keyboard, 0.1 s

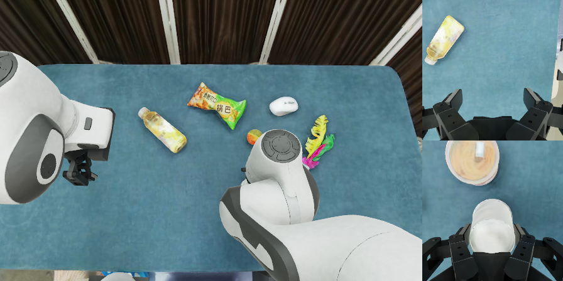R 129 788 164, 1 100 -1, 1 -1 -100, 58. L -251 590 187, 0 100 1, -4 1 -100, 85. Camera 892, 1 93 36, 100 -1 0

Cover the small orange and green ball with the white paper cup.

R> d2 r4 w16
